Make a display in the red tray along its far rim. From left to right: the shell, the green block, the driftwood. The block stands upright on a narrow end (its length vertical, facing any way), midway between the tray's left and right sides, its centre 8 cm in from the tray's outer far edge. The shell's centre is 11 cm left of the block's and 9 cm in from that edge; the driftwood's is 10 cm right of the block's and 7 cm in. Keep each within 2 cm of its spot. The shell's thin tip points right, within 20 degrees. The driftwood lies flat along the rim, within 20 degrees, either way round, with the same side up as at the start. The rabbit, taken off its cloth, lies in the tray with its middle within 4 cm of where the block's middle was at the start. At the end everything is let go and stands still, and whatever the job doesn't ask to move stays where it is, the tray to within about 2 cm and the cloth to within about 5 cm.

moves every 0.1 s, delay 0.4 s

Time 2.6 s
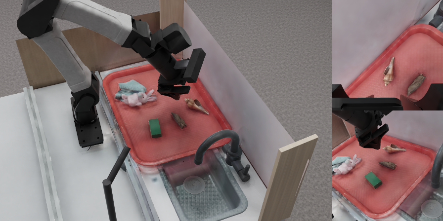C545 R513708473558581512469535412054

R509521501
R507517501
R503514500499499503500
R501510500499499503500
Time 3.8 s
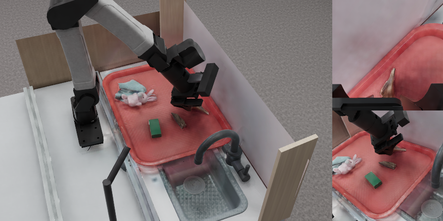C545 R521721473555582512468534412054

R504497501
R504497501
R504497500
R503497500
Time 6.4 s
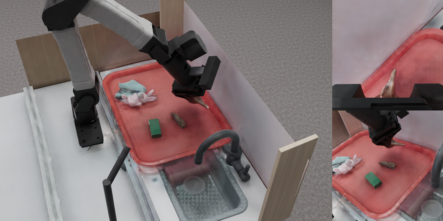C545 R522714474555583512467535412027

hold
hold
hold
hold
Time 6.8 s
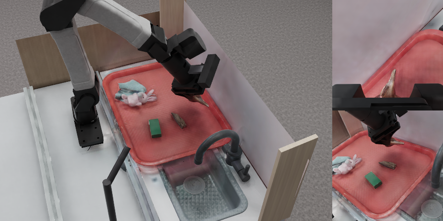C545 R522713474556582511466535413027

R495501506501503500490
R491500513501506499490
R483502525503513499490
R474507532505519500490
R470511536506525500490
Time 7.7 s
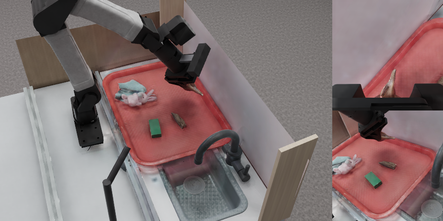C545 R517710486560579509462539416027

R486515519504531495490
R494517514504526495490
R502514512505521493490
R507513506504515495490
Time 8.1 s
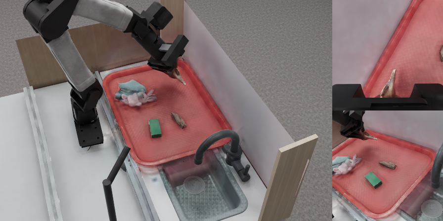C545 R506712500562578500445543428027

R507514503502509497490
R506511501501506498490
R502509499500503499490
R500508498
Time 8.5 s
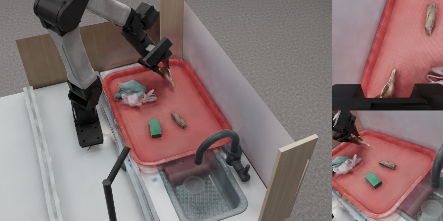C545 R500717506563577488433546442027

R500509498
R499509497
R498510497
R497509496497500502490
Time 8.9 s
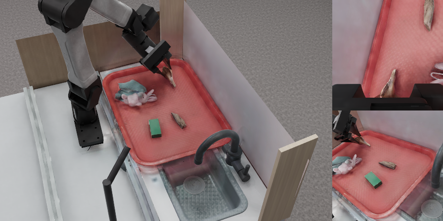C545 R502718507565575486431550447027

R497508496
R498506497
R498504497
R499502498
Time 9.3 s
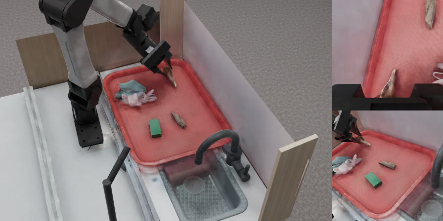C545 R503719507565575486431551448026

hold
hold
hold
R500500499500500500518
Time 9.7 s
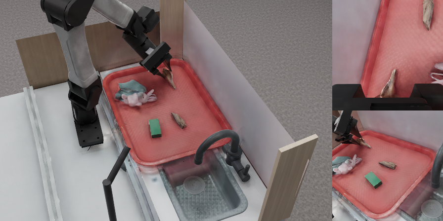C545 R502720506564575485431549447026

R500500499500500500518
R500500499500500500518
hold
hold
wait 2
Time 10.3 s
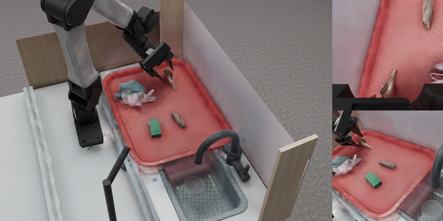C545 R502720506564575485430549447045

hold
R502494504500500500510
R505489508500500500510
R503476510501500500519
R504462514502500498512
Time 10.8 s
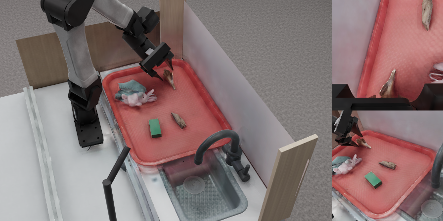C545 R502721506564575485430548447045

R505461500503501502508
R508463485504502506500
R512472463504502514481
R513480448502501521481
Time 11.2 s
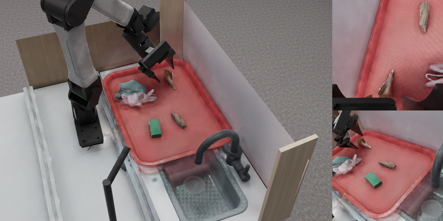C545 R501719505562577482429544445065

R513485442503500525493
R512487444504497526507
R512488452505496524500
R511493458505495523500
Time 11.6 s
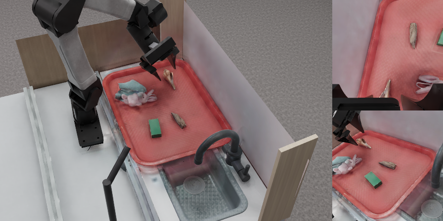C545 R502712494551582476421534449049

R509494471505495518500
R510493480505495512500
R508493493505495505500
R508493499504496502500
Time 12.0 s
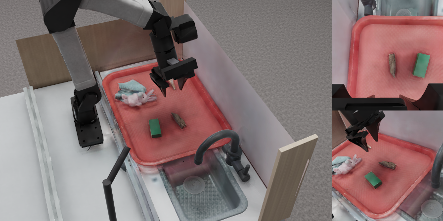C545 R505709471524593472410510457050

R506493503503497500500
R507493503503499499500
R507493502
R507493502
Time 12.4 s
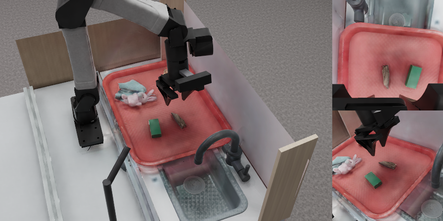C545 R507709463511596475411498455050

R505495502
R503497502
hold
hold
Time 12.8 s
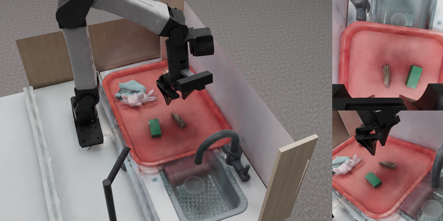C545 R507709463511596476411499454050

hold
hold
hold
R496508495500499500500
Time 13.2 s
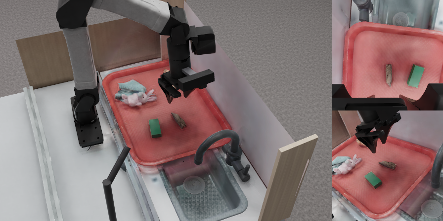C545 R508708464512597478411500454050

R493515490
R492528486500497501500
R491537485499495503500
R493536489499495504500
R493534493500496505500
R495527496500497504500
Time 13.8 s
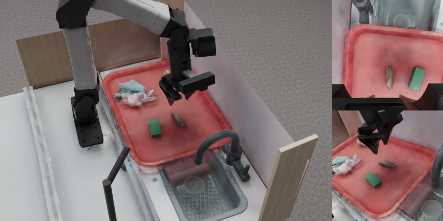C545 R509710462513597478411502454050

R497522497500498503500
R494516498
R492511499
R490508500
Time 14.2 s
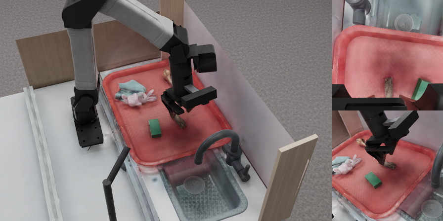C545 R511719458514597478412501452050

R491508500
R491508500
R491508500
R492506500
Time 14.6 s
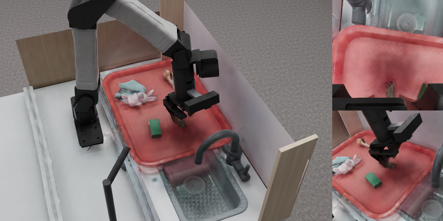C545 R512721458513597478413501451050

R496504500
R499502500
hold
hold
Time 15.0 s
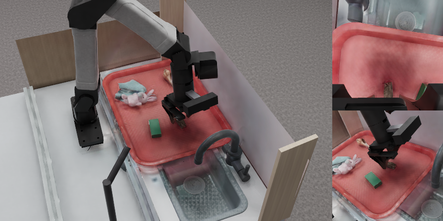C545 R510723458512597478413500450050

R500500500500500500460
R500500500500500500460
R500500500500500500465
R499500500500500500485
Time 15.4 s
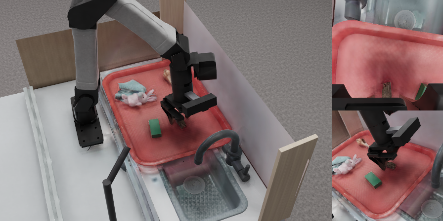C545 R510723458512597478413499450050

R499500500500500500486
R499500500500500500486
R499490500
R499481500
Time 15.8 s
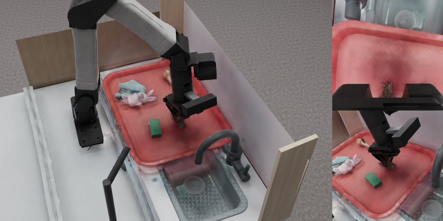C545 R510723458512597478413499450015

R504474500500501498490
R513467500501501494490
R520469500501501491490
R517476500501501491490
R512483500501501494490
R510485500500501495490
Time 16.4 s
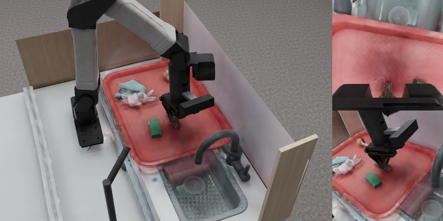C545 R506722458506597478413495450015

R510485500500501495490
R510485500500500495490
R510487500500500495490
R507491500500500496490
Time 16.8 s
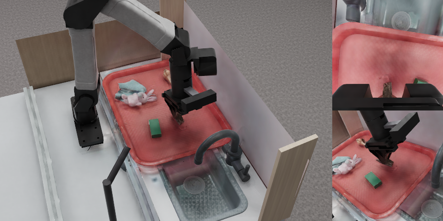C545 R508719458510597479413498451015

R503496500
hold
hold
hold
